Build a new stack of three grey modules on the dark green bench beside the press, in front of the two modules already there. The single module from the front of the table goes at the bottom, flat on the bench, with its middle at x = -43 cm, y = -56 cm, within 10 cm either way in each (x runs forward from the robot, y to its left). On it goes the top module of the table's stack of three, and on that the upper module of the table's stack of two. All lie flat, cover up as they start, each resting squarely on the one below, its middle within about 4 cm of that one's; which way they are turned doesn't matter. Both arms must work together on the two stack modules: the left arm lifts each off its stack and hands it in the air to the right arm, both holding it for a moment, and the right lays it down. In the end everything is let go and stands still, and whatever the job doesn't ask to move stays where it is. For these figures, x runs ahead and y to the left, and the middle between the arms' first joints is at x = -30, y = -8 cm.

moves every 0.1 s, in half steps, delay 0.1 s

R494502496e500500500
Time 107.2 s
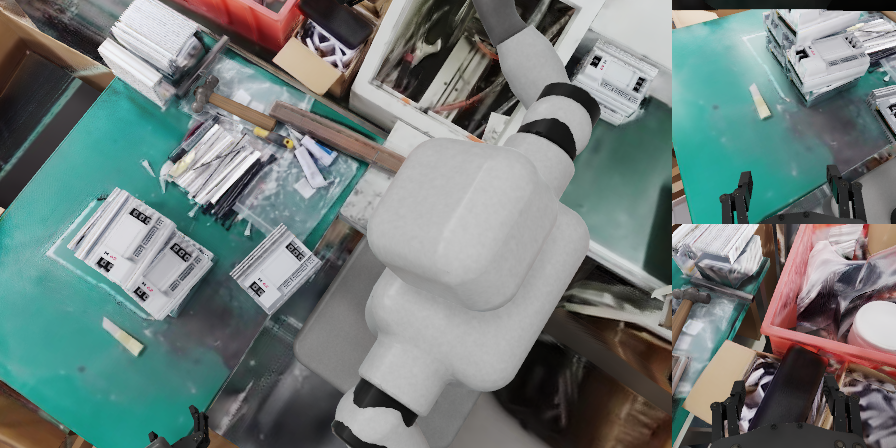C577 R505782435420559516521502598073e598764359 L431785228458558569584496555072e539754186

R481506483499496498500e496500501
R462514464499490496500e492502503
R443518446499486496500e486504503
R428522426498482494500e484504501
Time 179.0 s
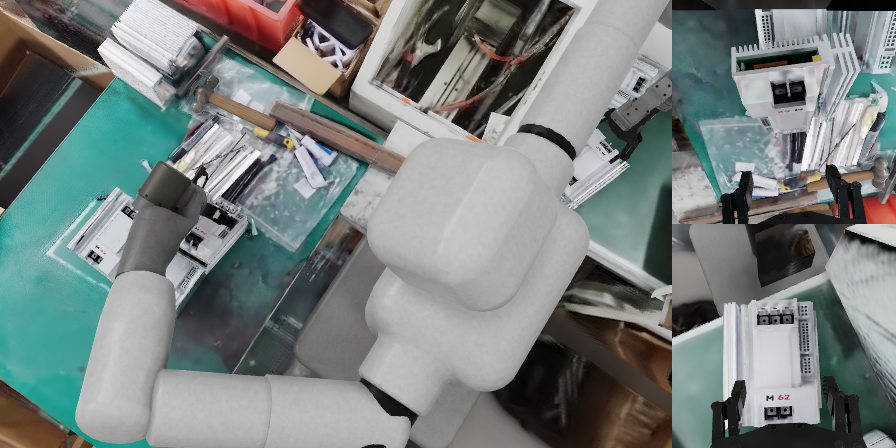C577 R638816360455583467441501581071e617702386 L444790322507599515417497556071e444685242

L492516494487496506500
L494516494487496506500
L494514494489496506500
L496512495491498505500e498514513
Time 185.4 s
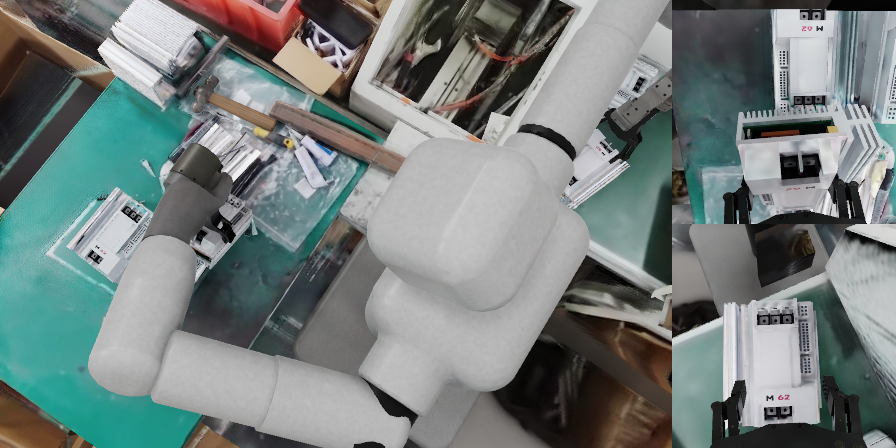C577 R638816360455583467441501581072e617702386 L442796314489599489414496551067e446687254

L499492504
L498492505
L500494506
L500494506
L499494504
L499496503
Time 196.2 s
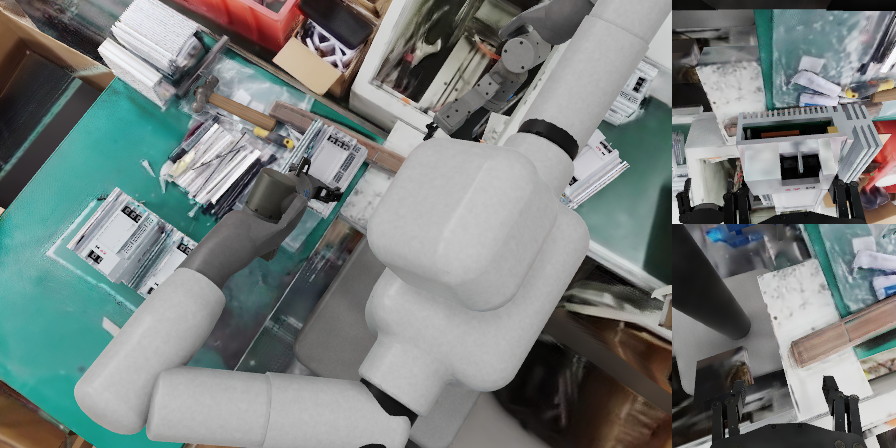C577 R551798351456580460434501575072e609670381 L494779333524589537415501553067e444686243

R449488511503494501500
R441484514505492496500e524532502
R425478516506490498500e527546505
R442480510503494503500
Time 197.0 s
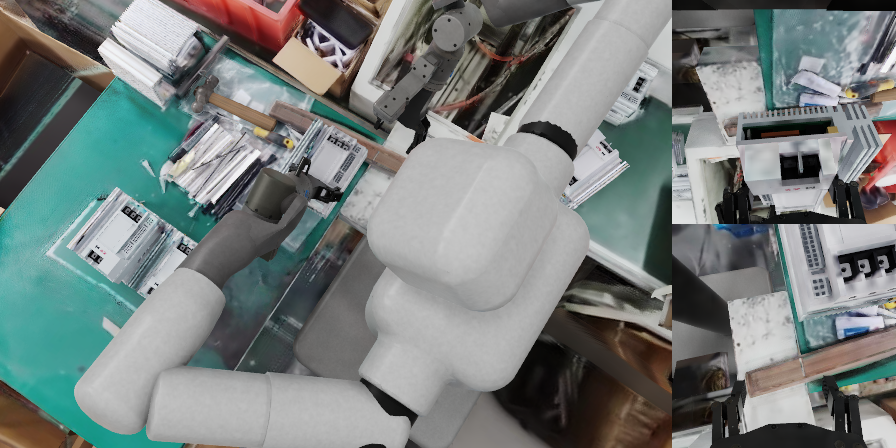C577 R527788356467585459424502565072e613688385 L494779333524589537415501553067e444686243

R411414493510480499500
R402418475507482502500
R413444456498490507500
R437472458497496510500e438540517
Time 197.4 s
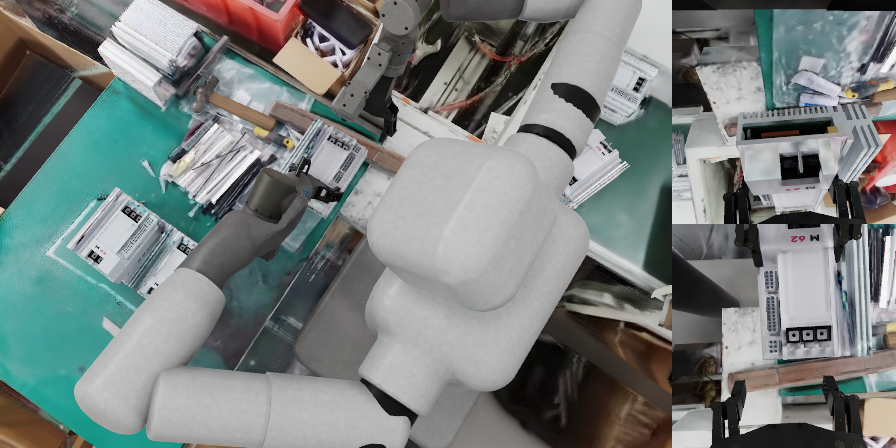C577 R512773354477589461416502554072e607719390 L494779333524589537415501553067e444686243

R469494471e465498514
R480498479
R483498481
R487500481
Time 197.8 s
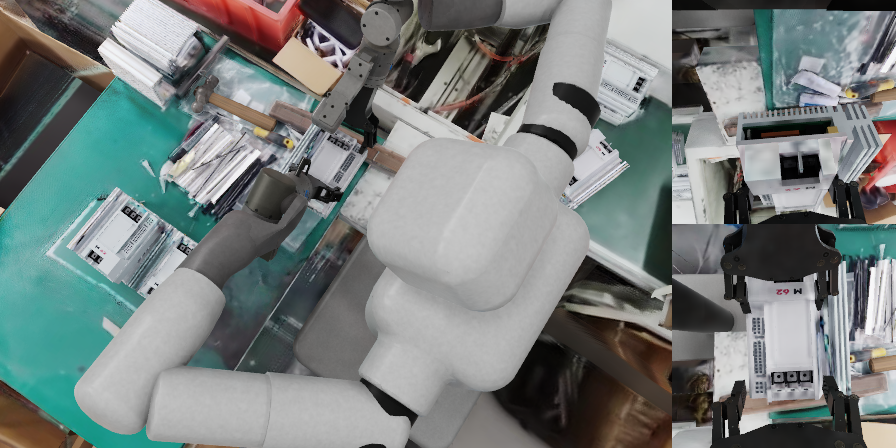C577 R504771348475588460416500554072e598725392 L494779333524589537415501553067e444686243

R492500490e487480511
R494500489e489474512
R492500496
R490500491
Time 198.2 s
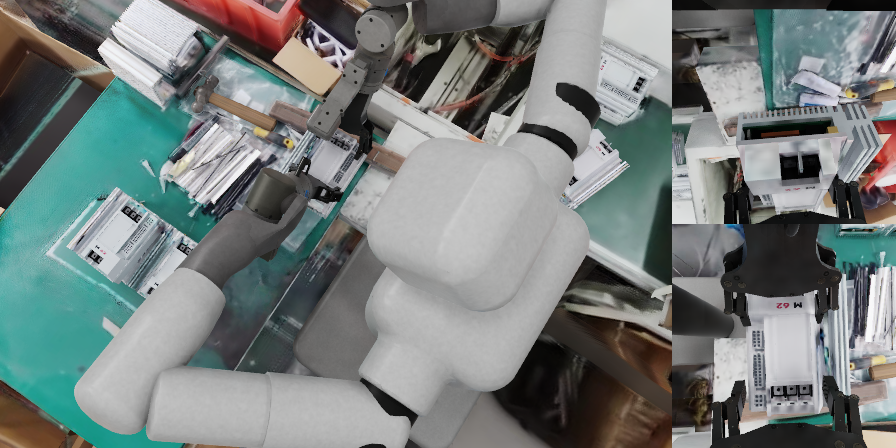C577 R502771345475588460416500554072e595723393 L494779333524589537415501553067e444686243

R490500489
R493502492e488482508
R496500495e494478508
R501500504
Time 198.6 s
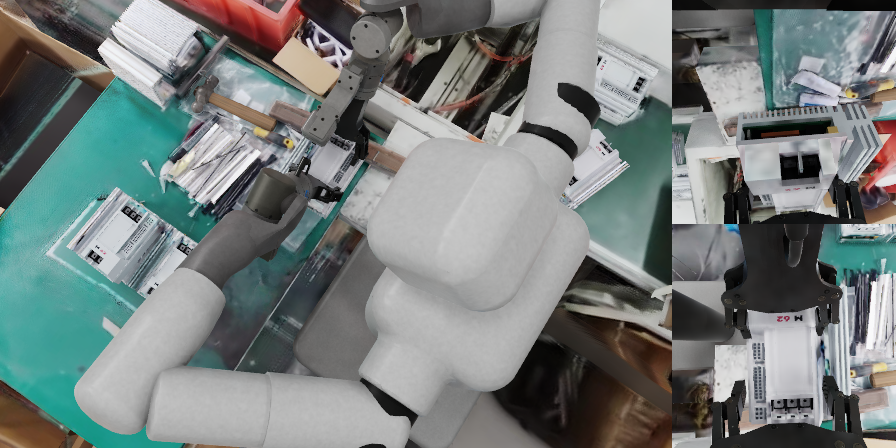C577 R501771343475588459415500553072e593723394 L494779333524589537415501553067e444686243

hold
hold
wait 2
R502504499
R503508497
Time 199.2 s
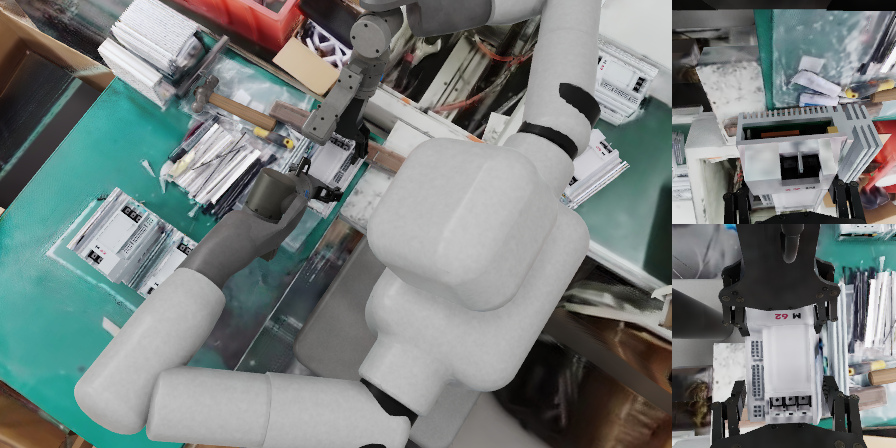C577 R501771344474588460416500554072e593722394 L494779333524589537415501553067e444686243

R503514497
R503516497
R502512499e499486504
R501512502e499482504
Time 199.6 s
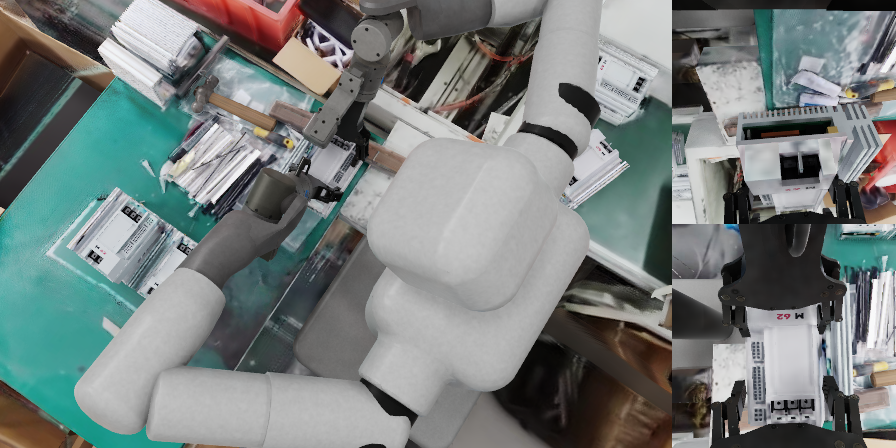C577 R501774342475588459415501553072e593721394 L494779333524589537415501553067e444686243

R499512504
R501510502
R501512502
R501516502
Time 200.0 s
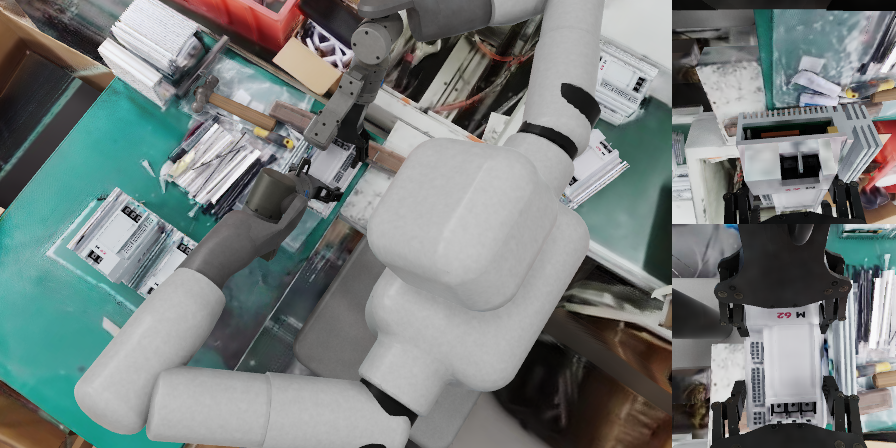C577 R501776343475588460415500553072e594720395 L494779333524589537415501553067e444686243

R501512502
R500512500
R500514500
R502514499e497492503
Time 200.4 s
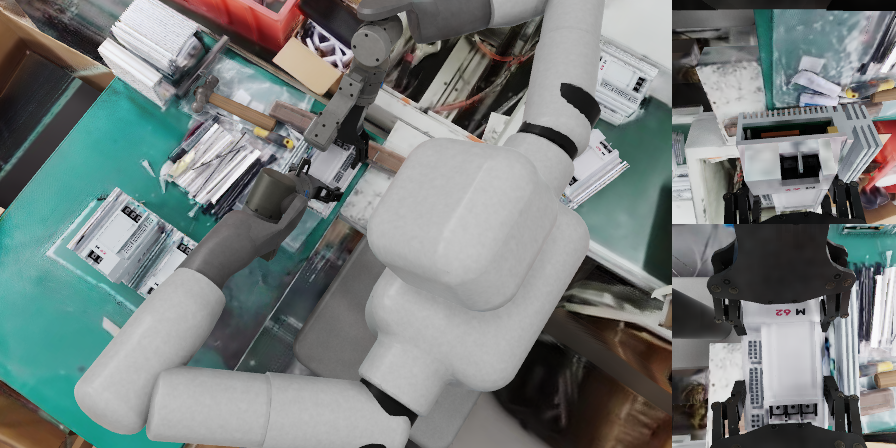C577 R501778343475588460415500553072e594720395 L494779333524589537415501553067e444686243

R500508500e497492503
hold
hold
hold
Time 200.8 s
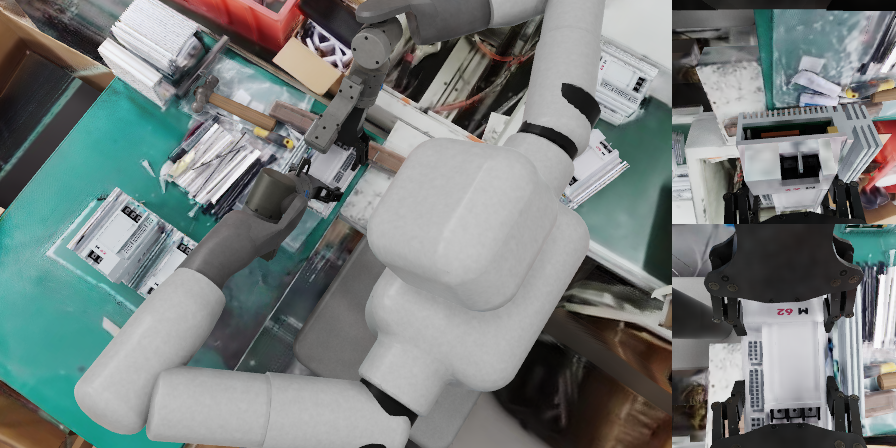C577 R501779343475588459415500553072e594719395 L494779333524589537415501553067e444686243

R500500500500498500460
R500500500500498500460
R500500500500500500460
R499500498500500500460
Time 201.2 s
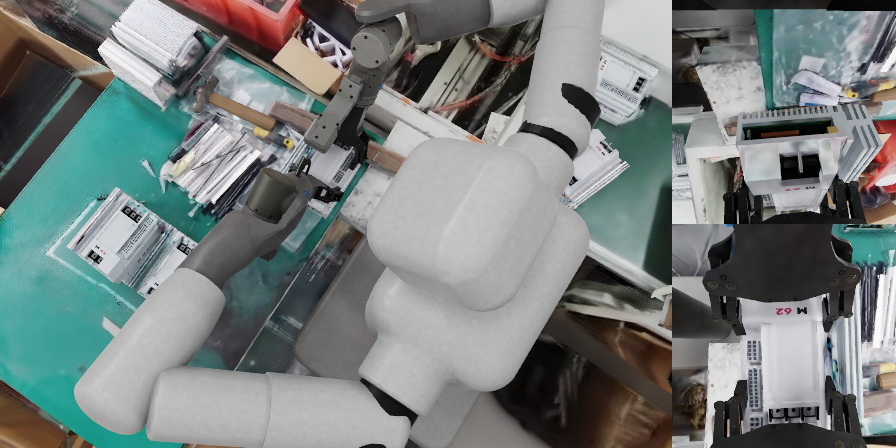C577 R501779343475588459415500553067e594719395 L494779333524589537415501553067e444686243

R499500498500500500460
hold
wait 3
L500500500500500500514
L500500500500500500506
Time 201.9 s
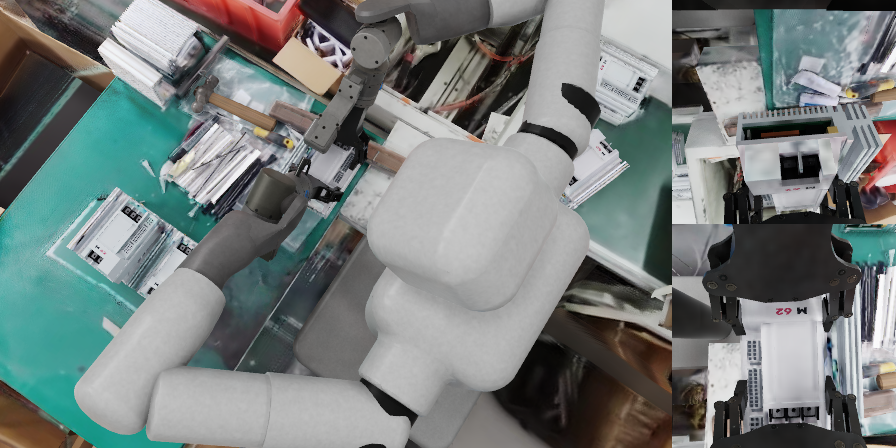C577 R501779343475588460415500553067e594719395 L494779333524589537415501553067e444686243

L500500500500500500505
hold
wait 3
L496496495
L492488490
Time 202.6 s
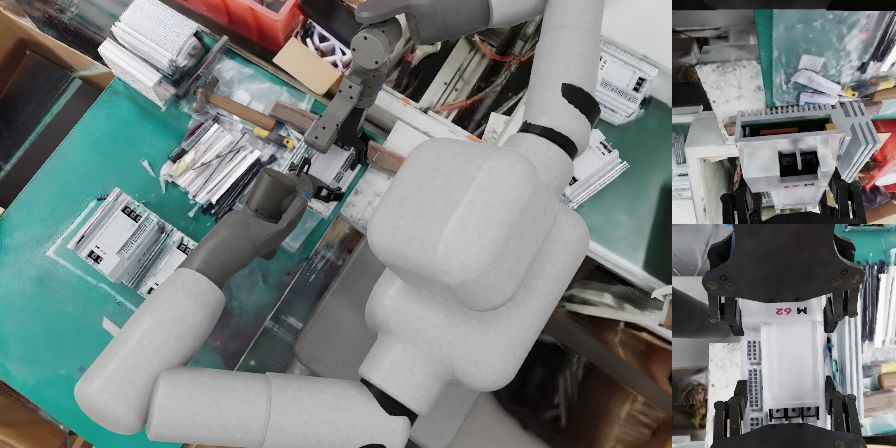C577 R501780343475588460415500553067e594719395 L494779333525589538415501553071e444685242

L485470476
L479458463
L473456459
L470460455
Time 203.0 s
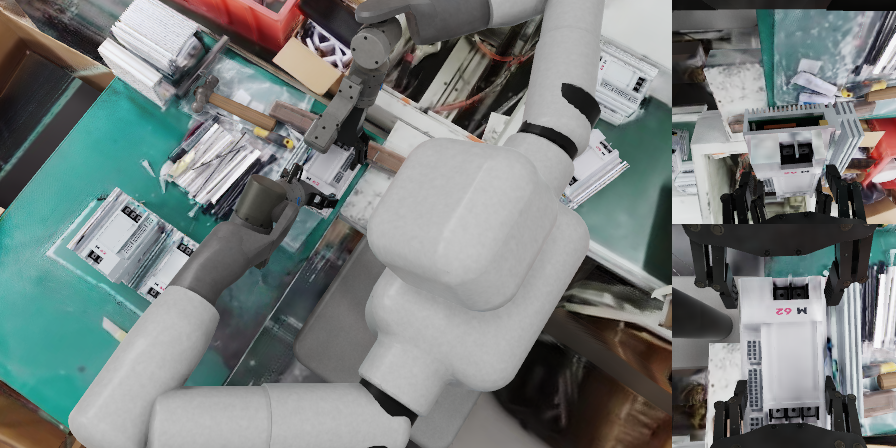C577 R501780343475588460415500553067e594719395 L491773327525589537415501553071e444682235

L477472466
L486484479
L496494489
L499498496
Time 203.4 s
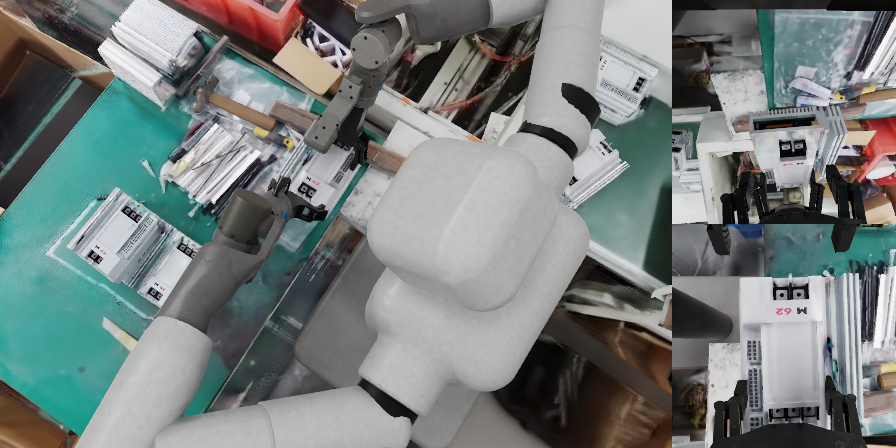C577 R501779343475588460415500553067e594719395 L487768322524589538415501553071e445680226

hold
hold
R510506505500502500490
R520510510498504501490
R543524519496510499490
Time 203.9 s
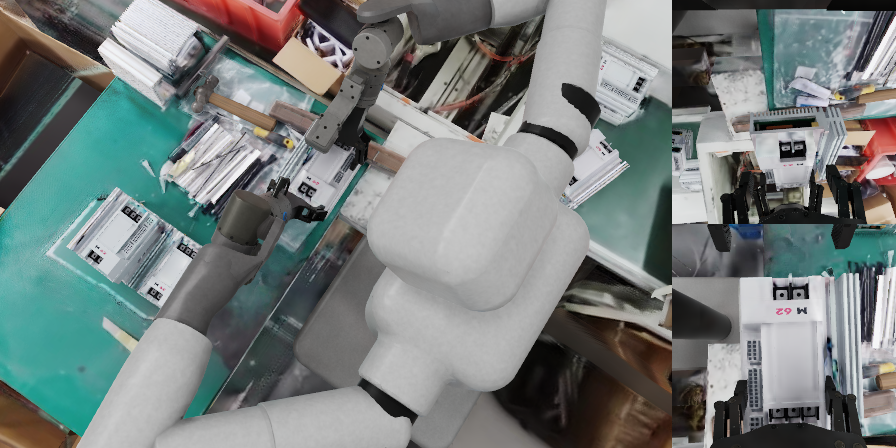C577 R502780344474587459416500554067e597717394 L487768322524589538415501553071e445680225

R557534525496512501490
R554532521497510499490
R555532519496510499490
R560534519494512502490
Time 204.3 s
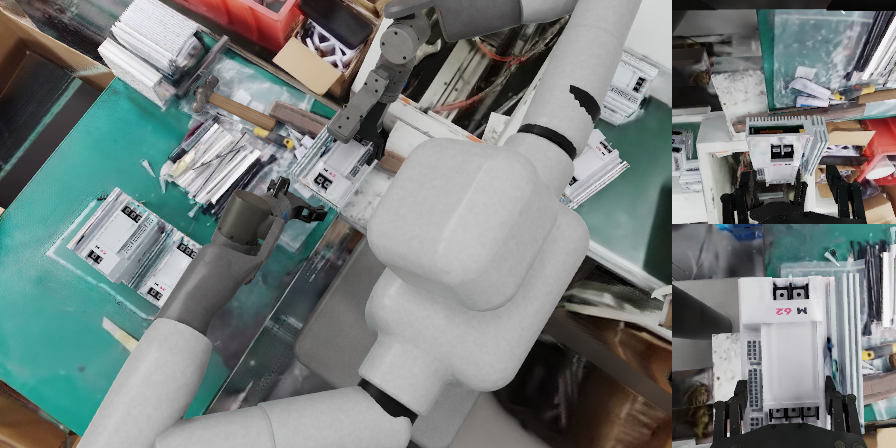C577 R510784348468586459419499559067e607710391 L487768321524589538415501553071e445680225

R572542526495514498490
R550528515497508497490
R550524510497508497490
R558524509496510501490
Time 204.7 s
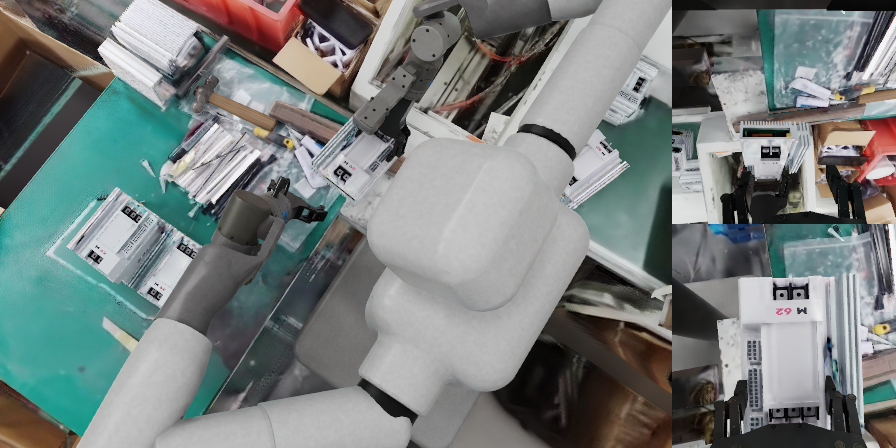C577 R520790351464584459424499565067e616699386 L487768321524589538415501553071e445680225

R577534515496514499490
R553522507497508497490
R555518500497506497490
R563516499496508501490
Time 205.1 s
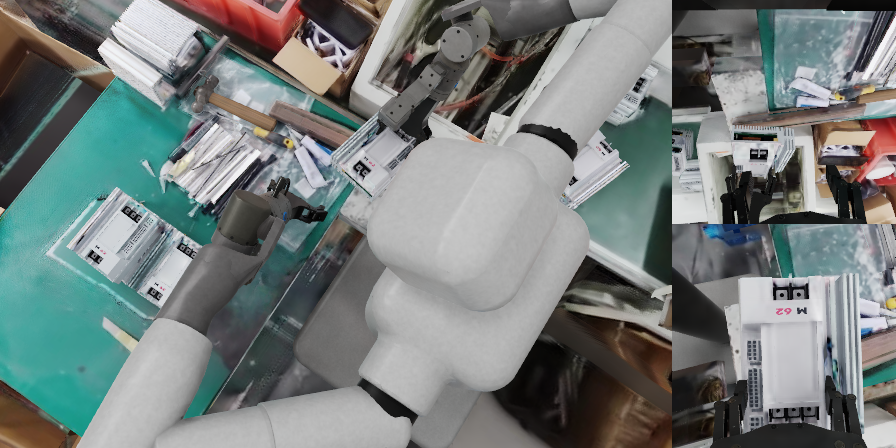C577 R530794353460582460428499570067e620689382 L487768321524589538415501553071e445680225

R584524498496510499490
R554516498497506497490
R554512492497506497490
R566508488498506501490
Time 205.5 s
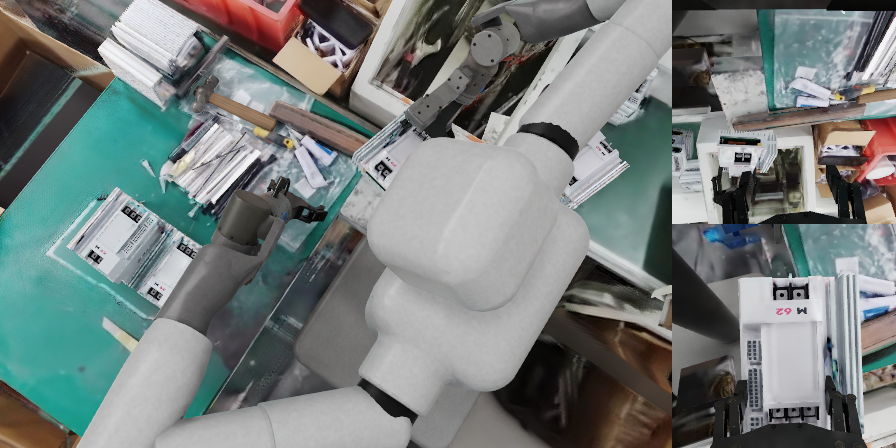C577 R541796353456580460432499573067e622681378 L487768321524589538415501553071e445680225

R585512483497506499490
R553508488497504497490
R553506488497504497490
R564502484497506499490
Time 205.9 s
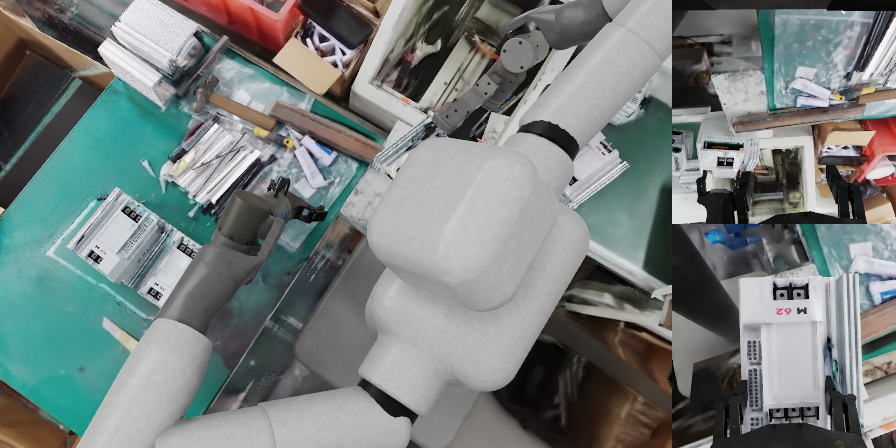C577 R552797351453579461434498575067e622674374 L487768321524589538415501553071e445680225

R584506479499506496490
R555504487
R555502487499504496490
R566500483
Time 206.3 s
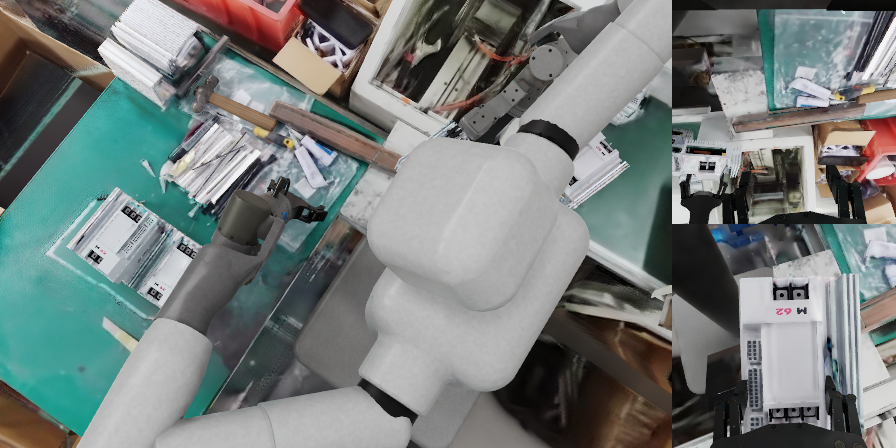C577 R563797348451579462436498577067e621669371 L487768321524589538415501553071e445680225

R583502477500504494490
R552502486500504494490e482482502
R552500484500502494490e477482508
R567496479501502496490
